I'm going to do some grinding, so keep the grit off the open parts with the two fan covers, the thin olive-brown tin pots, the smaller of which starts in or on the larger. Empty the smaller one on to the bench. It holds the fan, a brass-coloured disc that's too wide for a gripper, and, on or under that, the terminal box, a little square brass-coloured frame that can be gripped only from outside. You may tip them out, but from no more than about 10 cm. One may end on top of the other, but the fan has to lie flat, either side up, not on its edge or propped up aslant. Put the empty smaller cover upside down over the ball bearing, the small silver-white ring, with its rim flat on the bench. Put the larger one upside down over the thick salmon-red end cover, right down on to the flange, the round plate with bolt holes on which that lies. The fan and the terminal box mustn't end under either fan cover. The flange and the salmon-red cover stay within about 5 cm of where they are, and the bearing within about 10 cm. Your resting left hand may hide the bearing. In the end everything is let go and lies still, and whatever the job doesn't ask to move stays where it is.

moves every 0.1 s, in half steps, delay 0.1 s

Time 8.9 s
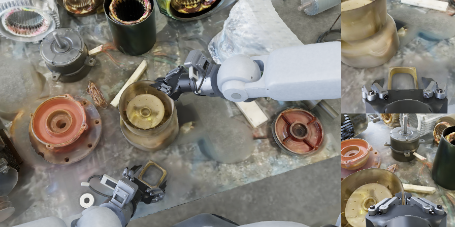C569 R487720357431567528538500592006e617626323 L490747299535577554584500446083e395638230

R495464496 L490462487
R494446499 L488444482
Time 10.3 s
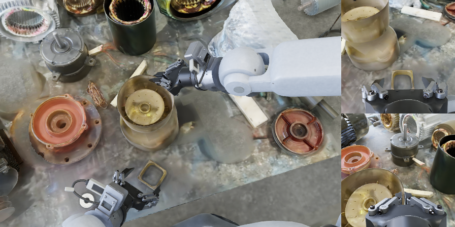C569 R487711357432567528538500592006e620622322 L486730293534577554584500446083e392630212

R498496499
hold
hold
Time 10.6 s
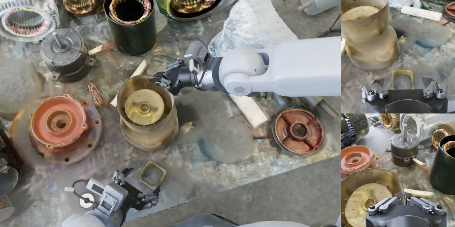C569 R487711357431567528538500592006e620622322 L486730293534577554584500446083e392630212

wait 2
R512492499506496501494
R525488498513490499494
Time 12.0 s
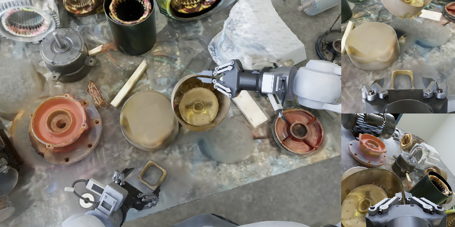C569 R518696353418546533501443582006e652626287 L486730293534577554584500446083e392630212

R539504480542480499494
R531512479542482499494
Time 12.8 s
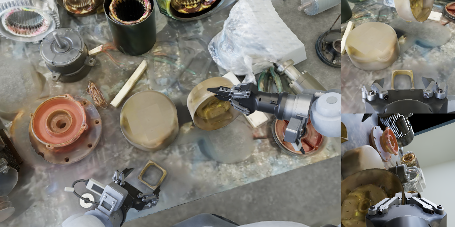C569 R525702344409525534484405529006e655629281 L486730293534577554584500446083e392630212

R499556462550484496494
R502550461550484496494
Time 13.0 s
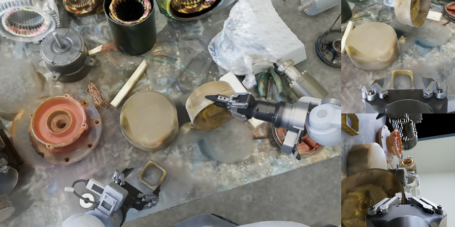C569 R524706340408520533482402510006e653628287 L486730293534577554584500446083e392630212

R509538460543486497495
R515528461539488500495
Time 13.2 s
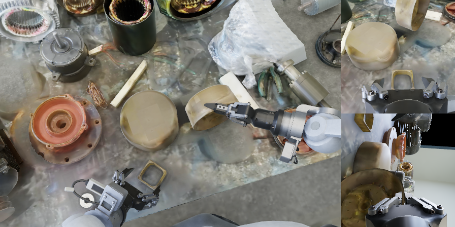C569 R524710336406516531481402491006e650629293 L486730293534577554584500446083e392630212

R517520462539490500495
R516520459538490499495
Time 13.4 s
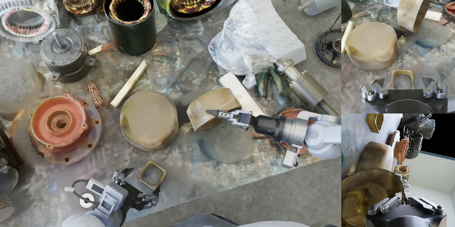C569 R525712333405511529482405476006e648630295 L486730293534577554584500446083e392630212

R516518459538490499495
R514518458538488499495e475508533
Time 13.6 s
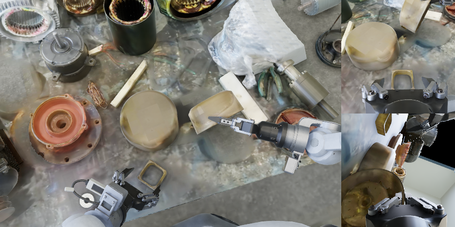C569 R527714329404508527482409463006e646631297 L486730293534577554584500446083e392630212

R514518458538488499495e474510534
R515518456539488500495
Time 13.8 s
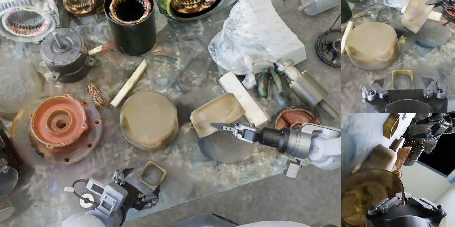C569 R528715325403504524484415450006e644632300 L486730293534577554584500446083e392630212

R510516482535488500495
R501514507529488499495
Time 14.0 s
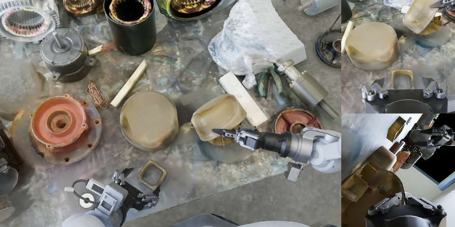C569 R529716322402501520486422439006e642633303 L486730293534577554584500446083e392630212

R489504550520492498495
R481502568512494499495
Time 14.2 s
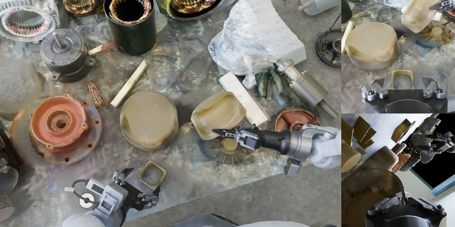C569 R529718324401500517488427432006e640634306 L486730293534577554584500446083e392630212

R477490582507492499495
R476482579506490501495
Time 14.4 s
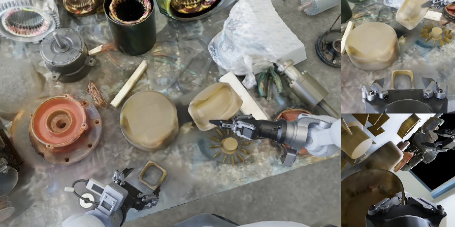C569 R527718331401501515489429430006e637634308 L486730293534577554584500446083e392630212

R483442554498484499495
R488410523489478500495
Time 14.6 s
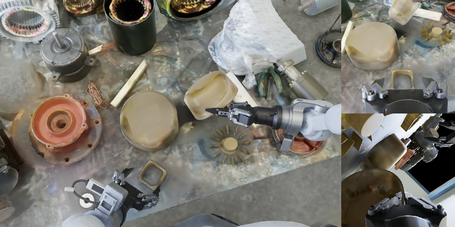C569 R525715338401501510492429430006e636633310 L486730293534577554584500446083e392630212

R477392497485478500495 L498492504507500499500
R460398476481476498495 L495484507512500497500
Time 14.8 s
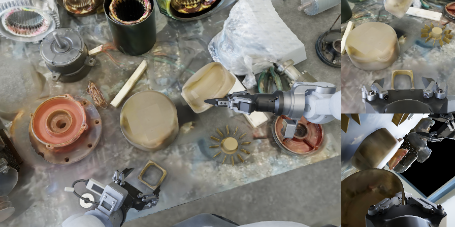C569 R523706340400503502496425434006e638628308 L486729294534576555584501446083e392630212

R426428444477474497495 L488470508523500493500
R403458427477476497495 L484456512533502490500
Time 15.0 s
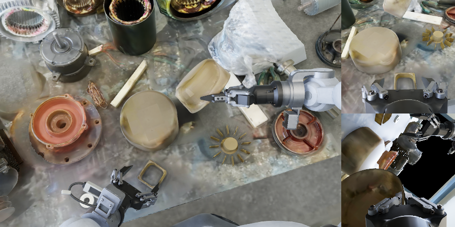C569 R518697337400504494501420440006e639624307 L485727295536572560584503446083e391630207

R390480406476476496495 L477452512538500488500
R388484407478478495495 L475448513541500487500
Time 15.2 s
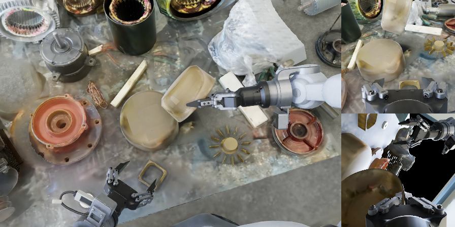C569 R508694329401505486503415448006e634622310 L484721297539561569584507446083e392630199

R400488415480480496495 L470452513541500487505
R412488422482480496495 L467452516542500490505
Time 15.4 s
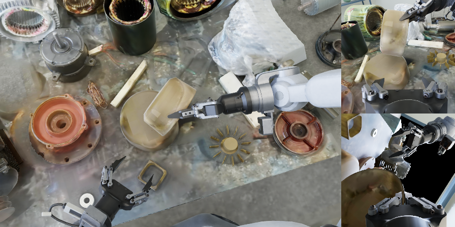C569 R497693321403506478505411455006e628621316 L482714299542548577584512447084e393630191

R442494448488486497495 L469456515540502489505
R462496466492492499495e475510517 L469458515537502490500
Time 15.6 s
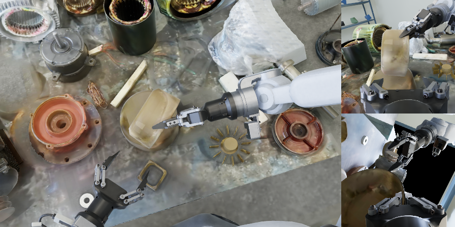C569 R489692314404506472506408460006e622620320 L479708301545533583584516448087e394630187

R483500488e493510506 L475474511527500494500
R492498492 L483486508517500496500
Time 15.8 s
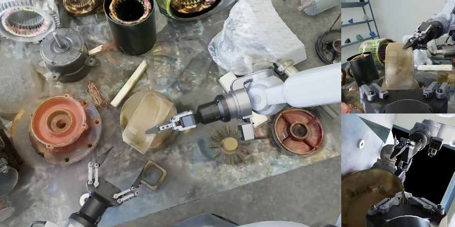C569 R487692312405506470506407463006e620621322 L477704303546521586584520450089e394631187

L497494503508500497500
Le502508496
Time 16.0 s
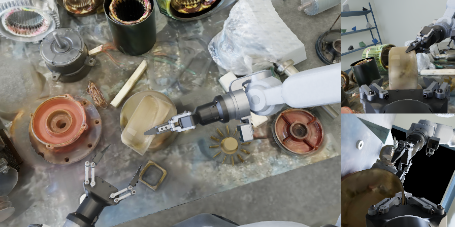C569 R486692311405506470506407463006e620621322 L475702303546516587585521451089e393631188

Le501506492
hold
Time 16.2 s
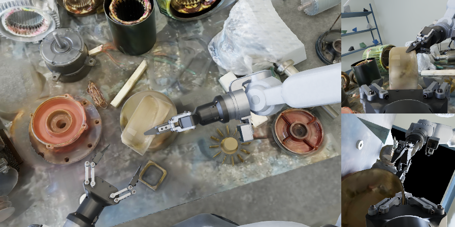C569 R486692311405506470506407463006e620621322 L475702303546515587585521452089e393632188

hold
hold
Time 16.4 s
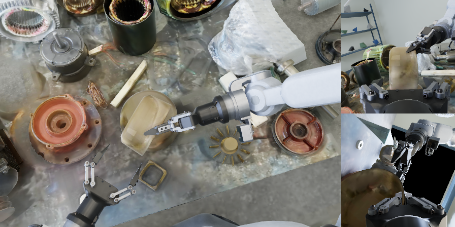C569 R486692311405506470506407463006e619621322 L475702303546515587585521452089e394632188

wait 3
L501502507500504500500
L504504517500506500500
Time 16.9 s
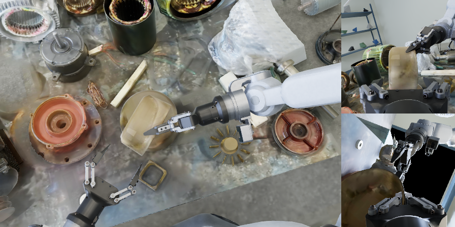C569 R486691311405506470506407463006e619621322 L476703303547515587585521451089e394632188

L508504532502508501500
L515504540502508501500
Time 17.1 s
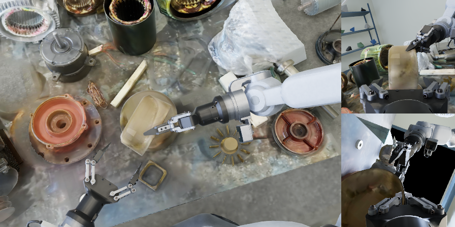C569 R486691311405506470506407463006e619621322 L476703305549516586583521449089e393633190

L518504543
L522504540
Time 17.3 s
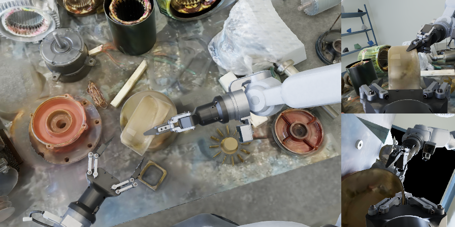C569 R486691311405506470506407463006e619621322 L478704309551515585582522447089e392634195

L519504530
L515504522
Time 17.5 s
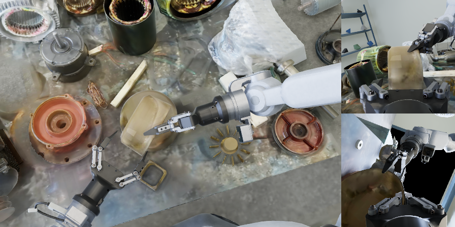C569 R486691311405506470506407463006e619621322 L480704313551515585582522447089e392635200

L506504511498500499466e501510507
L502500505500500500466e501508498
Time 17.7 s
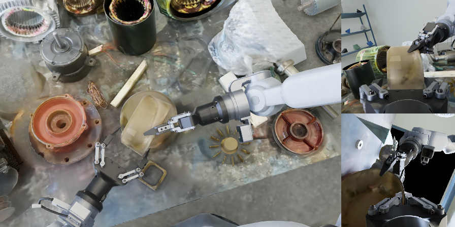C569 R486691311405506470506407463006e619621322 L481705315551515585582522447085e392636203

L499500502500500500475
L499500502500500500482
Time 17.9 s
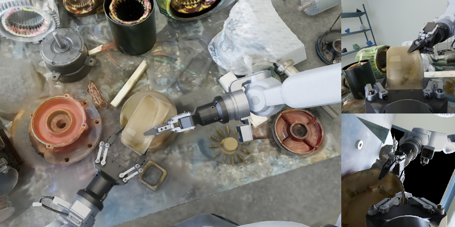C569 R486691311405506470506407463006e619621322 L481705315551515585582522447074e392636202

L499500502500500500481
L500500500500500500481
R500500500500500500515
R500500500500500500515
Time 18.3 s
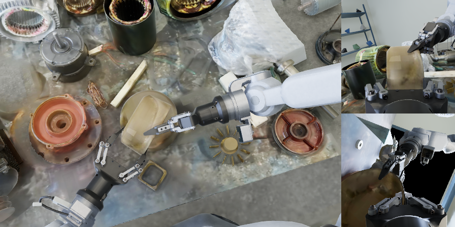C569 R486691311405506470506407463007e619621322 L481705315551515585582522447074e392636202

R500500500500500500512
L502496501
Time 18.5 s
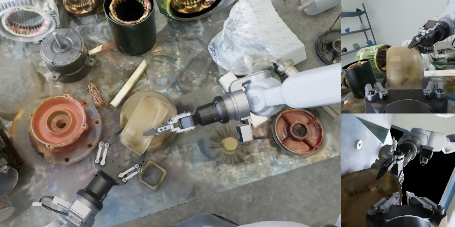C569 R486691311405505470507407463018e619621322 L481705315551516585582522447074e392636202

R513504499 L493496490504500506490
R525506498 L487498479507500514490
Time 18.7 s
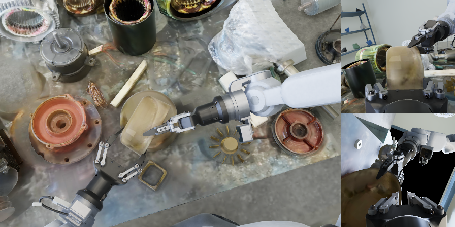C569 R486691311405505470507407463019e620621322 L481705315551516585581523447074e392636202

R555512498496504498500 L468504458512500527490
R578516497495508498500 L458508442516500538490
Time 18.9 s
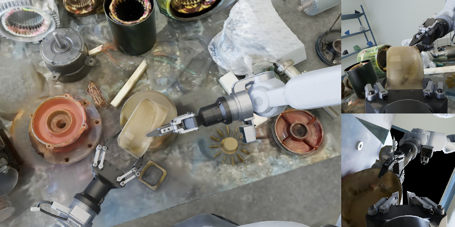C569 R489692310405505470507407463019e622621320 L479705312550516585579531447074e392635198

R562530518481526488500 L446514433518498545490
R533538534469542482500 L450510430518500545490
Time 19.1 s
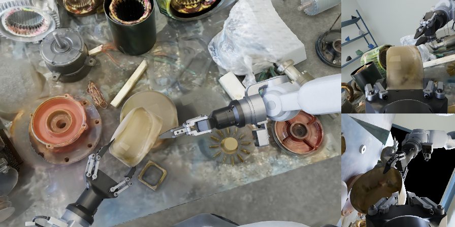C569 R497694311403506475503406466019e628622316 L474706306548518586573546450074e393633189

R523542532465546480507 L449508432518500543490
R523542532463546480507 L448510434518498543490
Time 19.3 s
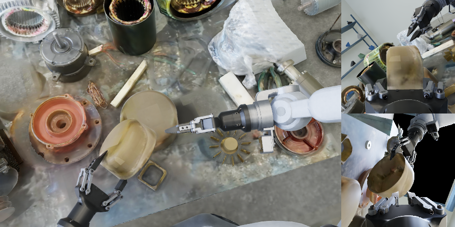C569 R499698316401511490492403478020e634622311 L469707299545520587564561453074e396630180

R521540533463546480509 L445518437519500547490
R519540532465548480505 L441524439520502550490
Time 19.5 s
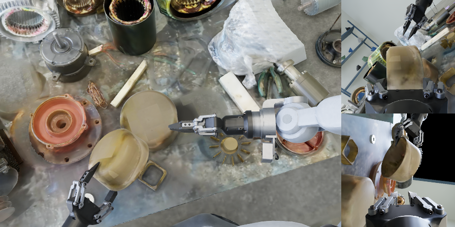C569 R502703320402518505481402493026e638623308 L464709292542521588552574457074e398628172

R519540530465546480506 L427540446520502555490
R518540528463546480505 L419554450518502558490
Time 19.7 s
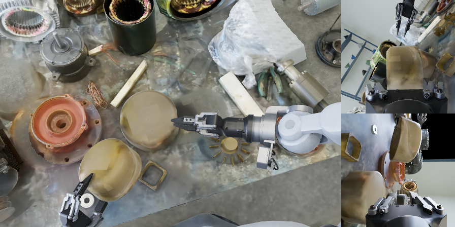C569 R504707324406527520474404509029e640624305 L458711286539522589536586463074e401626167

R517536531467544481506 L423562457516504557490e495494511
R513534525468542484500 L427562462515504555490e487500525
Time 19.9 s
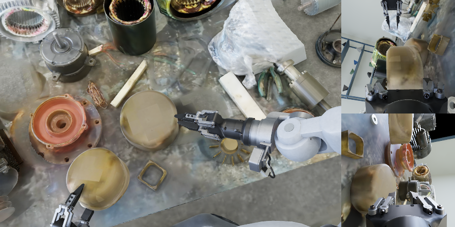C569 R506711329413537532470408526033e640624305 L450716281536524590517593469074e401625166

R513534525470538485505 L449546476511504540490
R510532522472536484500 L468530484507502525490
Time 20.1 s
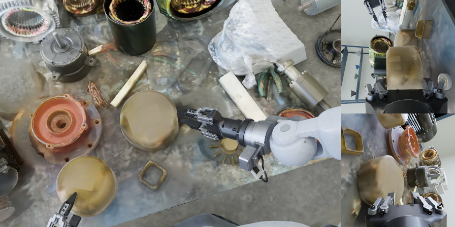C569 R508715332421547540470414542035e639625306 L443722278533526591499596473074e400625168

R510526522476532485505 L487510494504502511490
R504522515479526489500e477510523 L496504498
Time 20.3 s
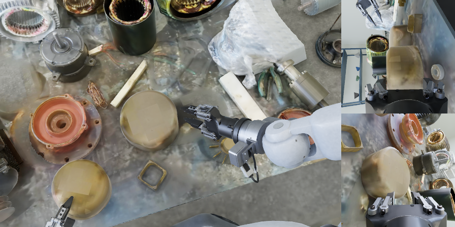C569 R510719335430555545472420554038e636625309 L441725277531526591492596475074e400625169

R504518515484520491500
R503516512486516492500 L501496503
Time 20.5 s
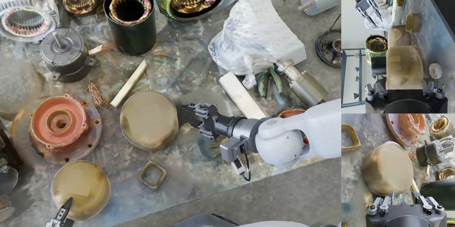C569 R511721337436561547474426562040e634626311 L440725276531527591492596475074e400626170

R507514514488516493500 L502496501
R506514516488516493500 L501496503
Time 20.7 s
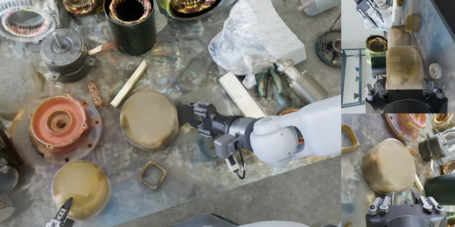C569 R511722338441565547476430567040e632627313 L440725276531527591492596475074e400626170

R504514515489514495500e471488522 L501496503
R502510516491514496500e470482524 L501496503
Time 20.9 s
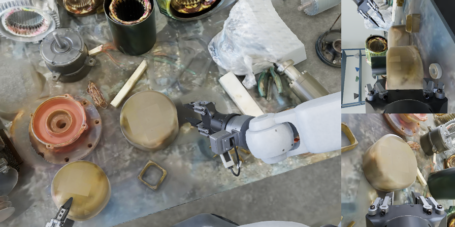C569 R512724339445569547479434572040e630626315 L440725276531527591492596475074e400626170

R504506511497508497500 L501496503
R502502505 L501496503
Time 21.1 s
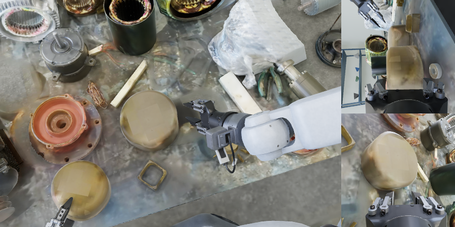C569 R512725340448571548481436574040e628625317 L440725276531527591492596475074e400626170

L501496503
hold
